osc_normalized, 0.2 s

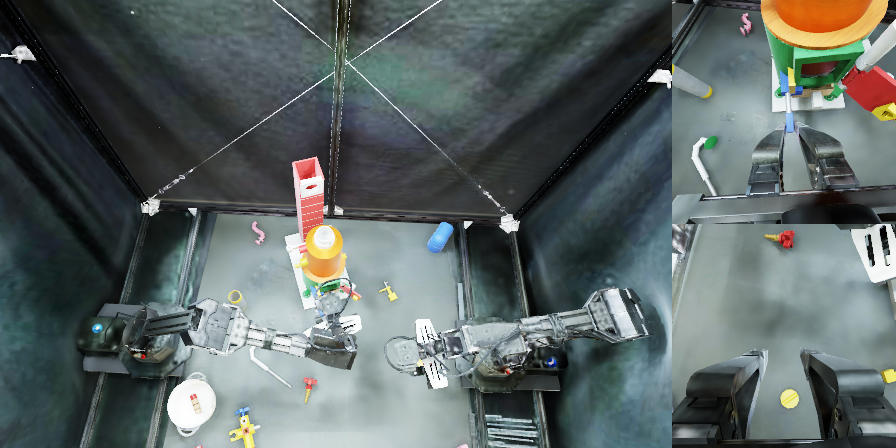R -54 -196 183, -10 47 -88, 98 20 0, 28. L 78 12 83, 65 29 -71, 34 -94 -7, 10. Camera -207 7 1226, 44 -2 -90, 4 -100 4

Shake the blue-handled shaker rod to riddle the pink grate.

[0.000, 0.000, 0.000, 0.000, 0.000, 0.000, 0.06, 0.001, 0.004, 0.000, 0.000, 0.000, 0.000, 0.81]
